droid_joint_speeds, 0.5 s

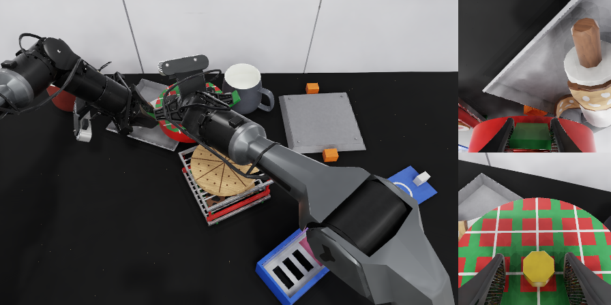R joints 41 129 -107 -38 32 51, 495 47 98, 74 22 -64, 29 -96 0, 43. L joints -9 124 -104 -36 63 -100, 472 132 73, 16 -55 -82, 96 28 0, 26. Camera 16 -37 628, 56 0 -83, 1 -100 0

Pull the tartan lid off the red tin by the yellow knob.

[-0.01, -0.01, 0.01, 0.02, -0.01, -0.02, 0.56, 0.00, 0.00, 0.00, 0.00, 0.00, 0.00, 1.00]
